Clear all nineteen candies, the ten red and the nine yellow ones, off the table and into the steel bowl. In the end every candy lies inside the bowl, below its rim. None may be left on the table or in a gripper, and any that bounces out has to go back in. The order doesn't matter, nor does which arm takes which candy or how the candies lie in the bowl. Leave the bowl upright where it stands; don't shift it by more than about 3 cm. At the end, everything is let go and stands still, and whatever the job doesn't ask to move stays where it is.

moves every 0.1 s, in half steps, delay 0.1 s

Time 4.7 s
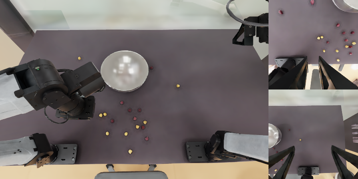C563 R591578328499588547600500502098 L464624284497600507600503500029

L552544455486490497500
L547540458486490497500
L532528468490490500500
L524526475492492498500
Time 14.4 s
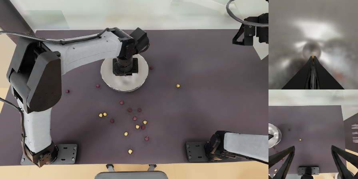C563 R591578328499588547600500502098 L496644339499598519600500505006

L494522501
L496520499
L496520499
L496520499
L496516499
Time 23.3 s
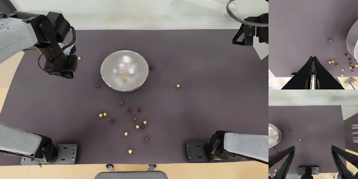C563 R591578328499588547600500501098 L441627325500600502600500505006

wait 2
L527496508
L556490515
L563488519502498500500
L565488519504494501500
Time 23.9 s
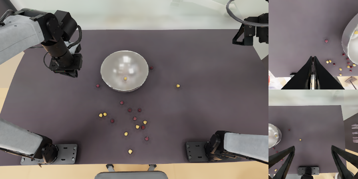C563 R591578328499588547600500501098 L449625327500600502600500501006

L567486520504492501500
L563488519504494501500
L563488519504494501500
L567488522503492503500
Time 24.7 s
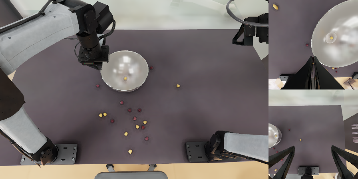C563 R591578328499588547600500501098 L474622334500600505600500502006

L556524515503494503500
L552540514503494503500
L546544513503494503500
L546554515504494501500
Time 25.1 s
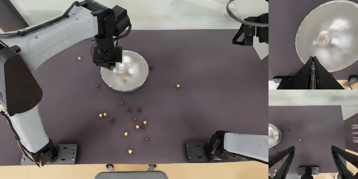C563 R591578328499588547600500501098 L484627335499600505600501502006

L541554516506494501500
L538554513506496501500
L521540507
L508538502
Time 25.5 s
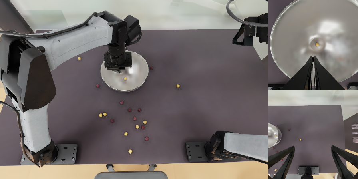C563 R591578328499588547600500501098 L491635337500600508600500503006

L500540502
L494546499499498506500
L490550491496498507500
L490546491496498507500
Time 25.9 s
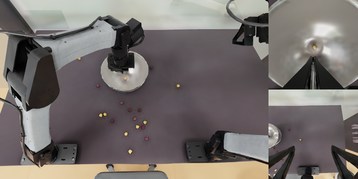C563 R591578328499588547600500501098 L493638338501600510600499504006

L490540491497498505500
L492540492497500505500
L490540491497500505500
L490540491496500507500
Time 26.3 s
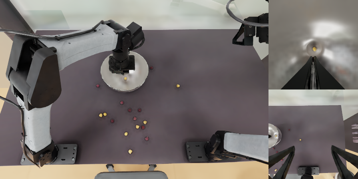C563 R591578328499588547600500501098 L493641338501599510600499504006

L490534491496500507500
L490528491497500505500
L489524493
L488522491497498505500
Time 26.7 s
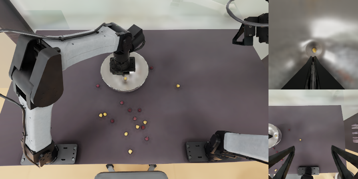C563 R591578328499588547600500501098 L494643338500600510600499504006

L488520491497498505500
L488520491497498505500
L489516493
L493510496
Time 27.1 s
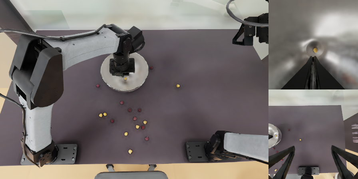C563 R591578328499588547600500501098 L492645337499600508600501505006

L496506499
hold
hold
hold
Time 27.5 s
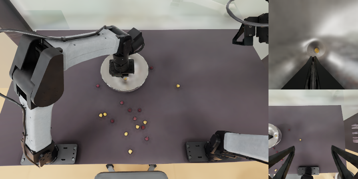C563 R591578328499588547600500501098 L492646337498600508600502505006

hold
L500498500500500500523
L500496500500502500523
L490458508500498500511
L480420514498494500500
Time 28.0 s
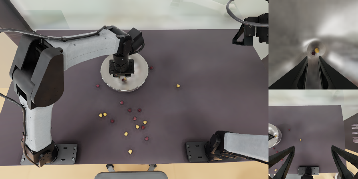C563 R591578328499588547600500501098 L491645336497600507600503505029

L464394541501486496500
L449386570507478489500
L428392578507474489500
L425398573504476491500
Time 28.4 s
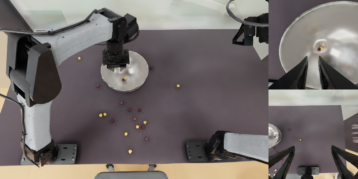C563 R591578328499588547600500501098 L482631343495600504599505516029

L432424564502480490500
L437450559500484492500
L440470547497488493500
L440492544498490491500
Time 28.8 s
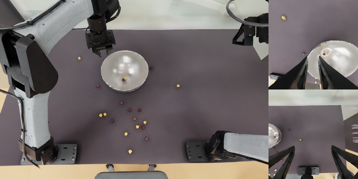C563 R591578328499588547600500501098 L470622353495600503596504529029

L439510539500490492500
L440520537500490492500
L439532533497488493500
L436542526493488494500
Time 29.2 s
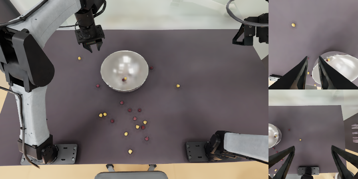C563 R591578328499588547600500501098 L459625359496600504593502537029

L436546526493488494500
L436546526493488494500
L436546526495488495500
L438544527495488495500
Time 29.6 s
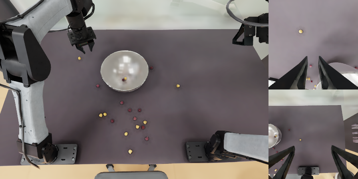C563 R591578328499588547600500501098 L449632364496600501589503545029

L436546526495490495500
L438544527496490493500
L444538528497490493500
L462522524499494494500
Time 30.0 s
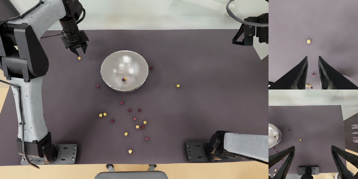C563 R591578328499588547600500501098 L437643367496600496585506553029

L480516524506498493500
L492514525508502494500
L494516515506504493500
L491524504499504494500
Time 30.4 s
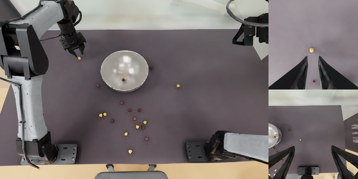C563 R591578328499588547600500501098 L435646371497600499584503555029

L490526500497502495500
L490522500
L492520500
L492518500
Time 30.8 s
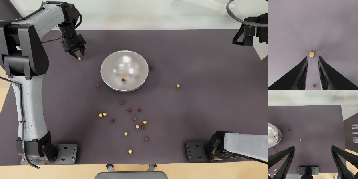C563 R591578328499588547600500501098 L434650371497600498584504555029

L492518500499502494500
L492516498499502494500
L494510499499502496500
L496502499
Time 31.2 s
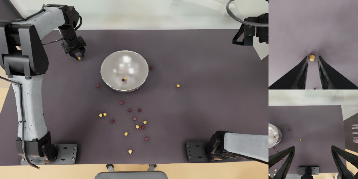C563 R591578328499588547600500501098 L433653371497600498584504555029

hold
L498500501499502494500
L498500500499502494478
L498500501499502496478
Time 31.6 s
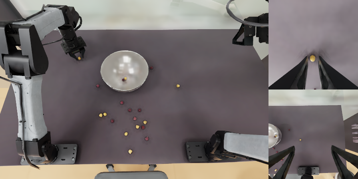C563 R591578328499588547600500501098 L433653371498600498584503554017

L498500500499502498491
L500498502
L501496504
L501494504
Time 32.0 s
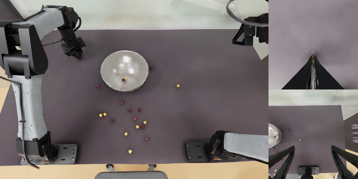C563 R591578328499588547600500501098 L433654370499600497584502554006

L506452501
L511414496504500501500
L534390494512500503500
L555380484516500504500
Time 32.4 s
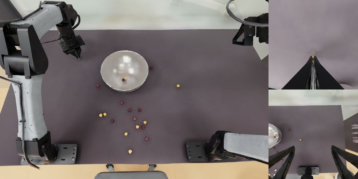C563 R591578328499588547600500501098 L433648368499600493584505553006

L573364478519498505500
L581354478523498505500
L554388490521496505500
L523428499518494504500
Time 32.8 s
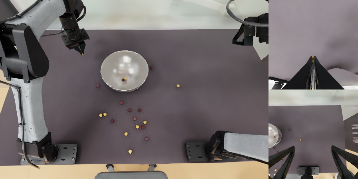C563 R591578328499588547600500501098 L446632364498600498586502551006

L501458502511492505500
L494468501509492504500
L496468501509494504500
L495468503509496504500
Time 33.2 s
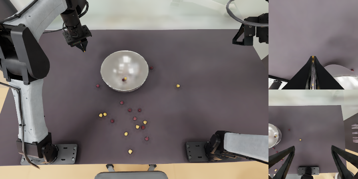C563 R591578328499588547600500501098 L446631364498600499585502552006

L498470501510496502500
L500472502508498502500
L500482500
hold
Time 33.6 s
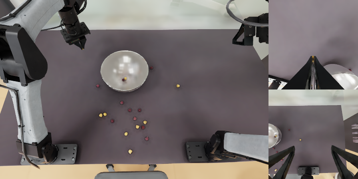C563 R591578328499588547600500501098 L445626365496600504584501554006

hold
L500504500
L500504500
hold
L502504500
L502504500
L500504500
L500504500
L500504500
L502506500
L500506500
L526502486
L554500472502500500500
L566498462
L575488454503498503500
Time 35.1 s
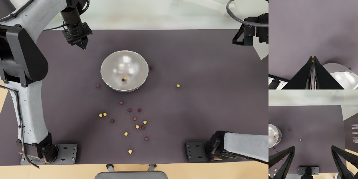C563 R591578328499588547600500501098 L452627361496600502585502552006

L572478457507496504500
L561478461507494504500
L563480461507494504500
L563484459507492504500
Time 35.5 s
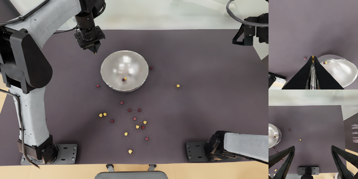C563 R591578328499588547600500501098 L464624356495600505586502551006

L559486460507492504500
L561492459507492504500
L563500459507492504500
L556506464507492504500
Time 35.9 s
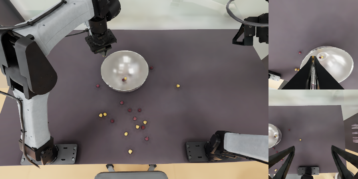C563 R591578328499588547600500501098 L475623350493599508586502551006

L552524469507492506500
L549542475507492506500
L540548477507494506500
L538562476504494507500
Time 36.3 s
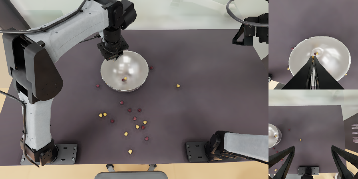C563 R591578328499588547600500501098 L486627346492599513586500552006

L534568479502494509500
L531570481502494509500
L516562483498494510500
L510564482496496509500
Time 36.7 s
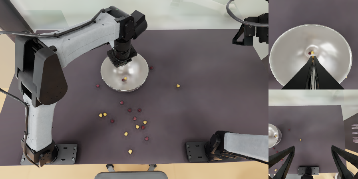C563 R591578328499588547600500501098 L493634344492598516585499552006

L509558486496496507500
L510558484496496507500
L508556481496498509500
L506554483496498509500
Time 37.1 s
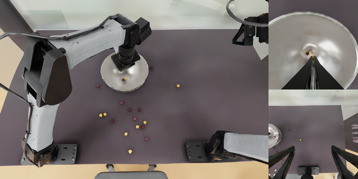C563 R591578328499588547600500501098 L496638343491598517585498553006

L504548484496498507500
L501548486494498507500
L501546486494498507500
L501548486494498507500
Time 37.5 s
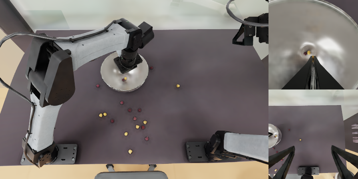C563 R591578328499588547600500501098 L497641343491598517585499553006

L503544486496498507500
L499538485496498507500
L495534486496498507500
L493532488496498507500
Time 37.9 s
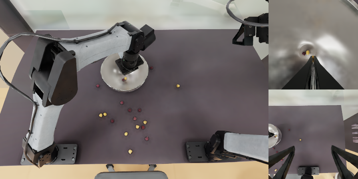C563 R591578328499588547600500501098 L498642342490598517584499554006

L492532490496498507500
L492532490496500507500
L494526490497500505500
L496516493
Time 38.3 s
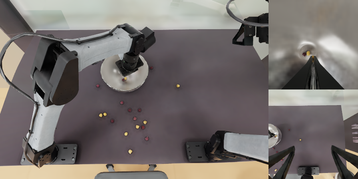C563 R591578328499588547600500501098 L497645341488598515584502554006

L499506498
hold
hold
hold
L500498500500500500524
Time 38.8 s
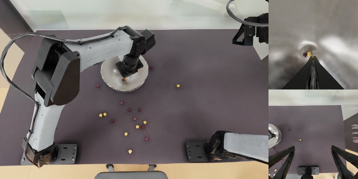C563 R591578328499588547600500501098 L497646341488598515584502554006

L500496500500500500524
L478472491497492497511
L455448483496486493500
L441424478495474486500
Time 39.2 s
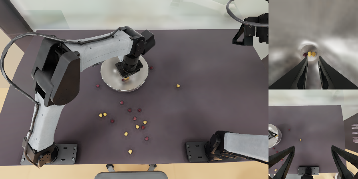C563 R591578328499588547600500501098 L495647339485598513583505555029

L440396484497462477500
L443388489499456471500
L445400481495454470500
L444410477490452471500
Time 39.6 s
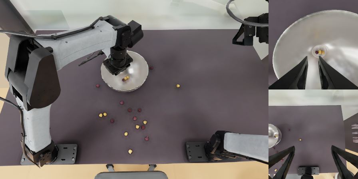C563 R591578328499588547600500501098 L484634337491599509571500570029

L443414472490452471500
L437428473493452470500
L430440473493454470500
L452456478493468476500
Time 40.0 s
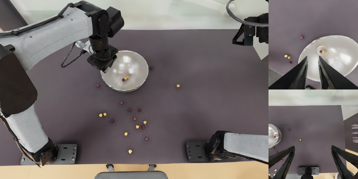C563 R591578328499588547600500501098 L473625334500600503551497586029

L453478481493468476500
L446494477491466475500
L455492483495472478500
L458498488497470477500
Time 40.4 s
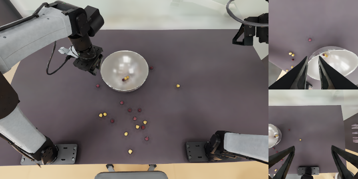C563 R591578328499588547600500501098 L462626331506600498535500594029

L458512488498466475500
L466508486497472479500
L486522491497470479500
L505536497500468475500
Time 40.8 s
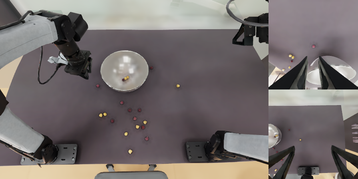C563 R591578328499588547600500501098 L456632330514599498521500598029

L506526493497472479500
L512528491493468478500
L523532499495466476500
L522532495492468480500
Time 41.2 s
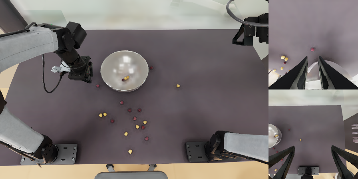C563 R591578328499588547600500501098 L458641330521598500507499600029

L518530494493478484500
L517528496494486488500
L515528495494492490500
L515522495496494493500
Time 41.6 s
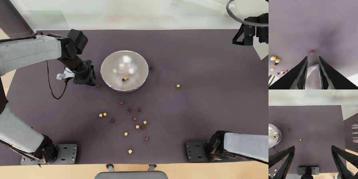C563 R591578328499588547600500501098 L459647330525597500497500600029

L515518495496496493500
L515512495497498493500
L515512495497500493500
L515510495497500493500
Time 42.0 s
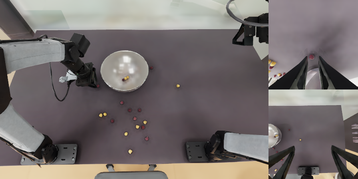C563 R591578328499588547600500501098 L460651330525597500496501600029

L515512495497500493500
L514508495497500493500
L512502494497500493500
L511498496497500493500
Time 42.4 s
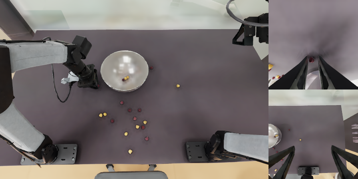C563 R591578328499588547600500501098 L461653329525597500495501600029

L511496498500500492500
L511494498500500492500
L509494496497500493500
L507494497
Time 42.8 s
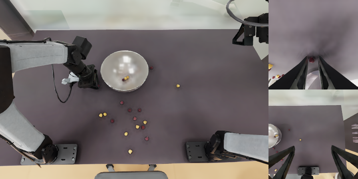C563 R591578328499588547600500501098 L462653329527596499495502600029

L504496499
L501496502
L500496502
L500496502
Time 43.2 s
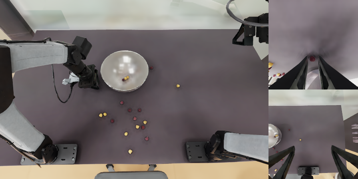C563 R591578328499588547600500501098 L462653329529596499496502600029

L499496504
L499496504
L499496504
L499498504
L499498504
L499498504
L499498504502500500478
L499498504502500500478
L499498504502500500491
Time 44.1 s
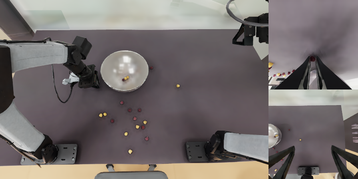C563 R591578328499588547600500501098 L462653329529596499496502600007

L499498504
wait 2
L490464500503508507500
L480430497506518512500
L477404503512530517500
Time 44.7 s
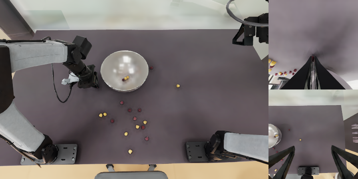C563 R591578328499588547600500501098 L461649326526596494497507600007

L477394511520538519500
L481398512519542523500
L487404511516546526500
L493438513514536520500
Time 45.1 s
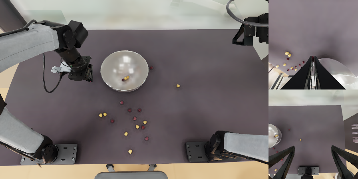C563 R591578328499588547600500501098 L458632327515599494514504599007

L495468513514522511500
L493492504506512508500
L494494499505508505500
L496494499503508503500
